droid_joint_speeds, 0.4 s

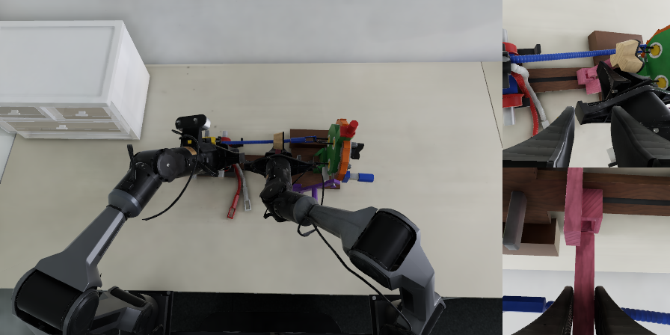R joints 53 116 -66 -82 40 -61, 386 -20 99, 78 -1 -62, 1 100 0, 14. L joints -22 83 -58 -32 36 3, 327 93 221, 44 -50 -75, -18 -86 47, 25. Camera -11 4 989, 37 5 -93, 2 -100 -4

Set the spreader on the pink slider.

[0.01, 0.04, 0.03, -0.08, 0.03, 0.12, 1.00, 0.00, 0.00, 0.00, 0.00, 0.00, 0.00, 0.74]
